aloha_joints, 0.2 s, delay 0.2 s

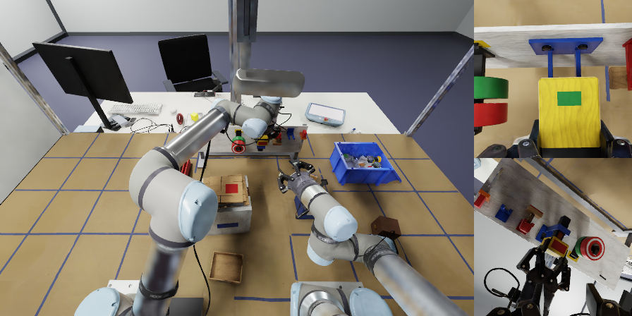R joints 83 -113 153 -199 -69 143, 432 -193 335, 91 24 -34, -39 79 -47, 46. L joints -120 -131 -53 -72 98 -29, 671 -129 257, 29 0 -96, 0 -100 0, 53. Camera -70 -12 926, 68 1 -73, 0 -100 0
[-2.101, -2.279, -0.924, -1.257, 1.719, -0.504, 0.60, 1.453, -1.974, 2.667, -3.479, -1.207, 2.490, 0.52]

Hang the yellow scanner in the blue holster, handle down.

[-2.097, -2.295, -0.962, -1.205, 1.717, -0.502, 0.21, 1.453, -1.974, 2.667, -3.479, -1.207, 2.490, 0.52]
